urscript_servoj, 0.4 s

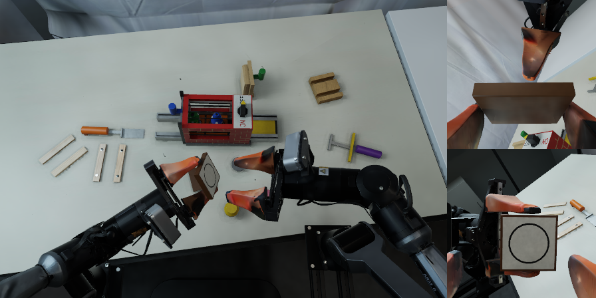R joints 19 48 -32 78 56 -58, 140 -63 310, 26 92 -28, 77 -38 -52, 82. L joints -48 68 -15 12 -52 36, 159 3 272, 43 -90 4, -61 -33 -72, 64. Camera 6 -2 869, 32 -7 -94, -14 -99 2
servoj([0.3315, 0.8320, -0.5548, 1.3640, 0.9730, -1.0051]) # right
rq_move(46) # right
servoj([-0.8357, 1.1947, -0.2574, 0.2029, -0.9077, 0.6317]) # left
rq_move(93) # left

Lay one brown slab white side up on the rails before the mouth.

servoj([-0.8753, 1.2022, -0.2498, 0.1351, -0.9840, 0.6116]) # left
rq_move(120) # left
